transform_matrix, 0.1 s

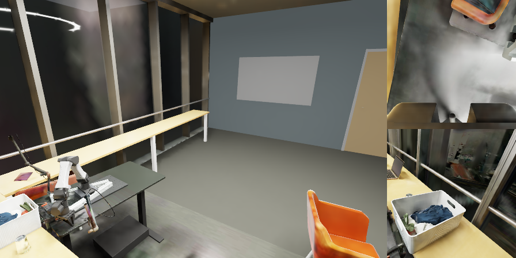R 232 289 27, 0 0 -100, -92 -40 0, 7. Camera 598 1672 1090, -74 -60 -30, -63 78 0
matrix: 0.400 -0.917 0.002 0.232 -0.917 -0.400 -0.004 0.289 0.004 0.000 -1.000 0.027; gripper: 0.007

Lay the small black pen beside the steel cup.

matrix: 0.423 -0.906 -0.005 0.227 -0.906 -0.422 -0.017 0.288 0.013 0.012 -1.000 0.032; gripper: 0.000
